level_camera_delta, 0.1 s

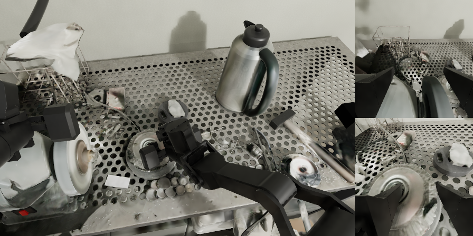R -43 604 333, -48 60 64, 85 14 51, 56. L -271 352 253, -11 56 82, 99 -1 14, 86. Camera 666, 1 82 57, 100 -1 0

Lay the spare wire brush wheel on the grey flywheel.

R500507500499500499461 L500500500500500500500
